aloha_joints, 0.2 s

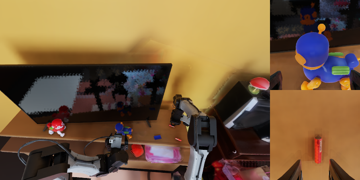R joints 0 123 95 -63 0 106, 404 -311 44, -1 0 -100, -96 28 2, 34. L joints -70 94 28 30 -67 -32, 251 73 110, 97 2 -23, 1 -100 -2, 85. Camera -57 -34 836, 70 3 -71, 6 -100 2
[-1.221, 1.645, 0.497, 0.525, -1.170, -0.564, 0.87, -0.002, 2.143, 1.656, -1.099, -0.003, 1.850, 0.35]

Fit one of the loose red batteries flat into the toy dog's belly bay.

[-1.221, 1.645, 0.497, 0.525, -1.170, -0.564, 0.87, -0.002, 2.144, 1.657, -1.099, -0.001, 1.851, 0.34]
